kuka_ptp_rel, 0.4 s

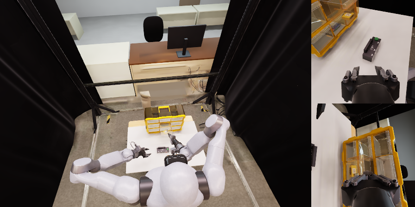R joints 44 66 -125 128 64 -24 67, 471 -63 229, 85 32 -42, 46 -6 89, 0. L joints -20 -21 99 -113 -56 8 5, 363 131 93, 28 -60 -75, -90 -43 0, 50. Camera -80 74 1383, 63 -3 -78, -9 -100 -3

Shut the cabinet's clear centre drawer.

R: PTP_REL {A1 -5.76, A2 4.26, A3 -8.18, A4 -6.21, A5 -11.72, A6 -0.74, A7 4.93}
L: GRIP(50.1)
